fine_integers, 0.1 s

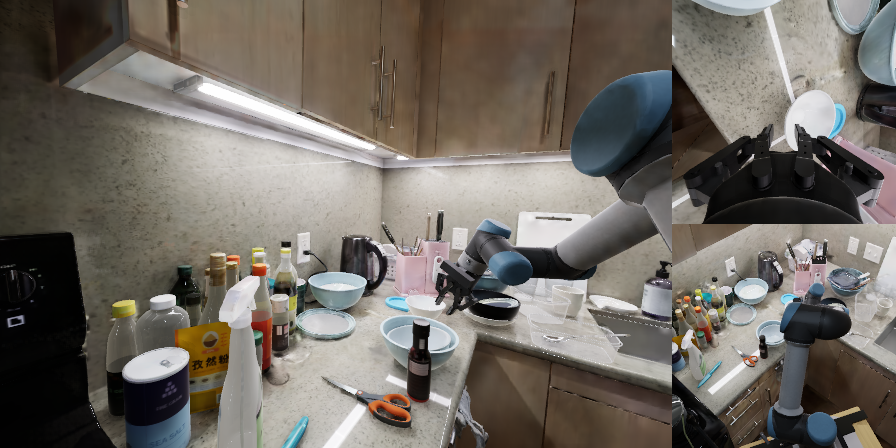R 732 -217 75, 43 8 -90, 88 15 44, 35. Camera 161 476 405, 88 -46 -10, -46 -89 3
73247,-21660,7485,18055,21518,5044,3473

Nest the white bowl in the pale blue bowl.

74045,-21498,6330,18023,21529,5032,2982
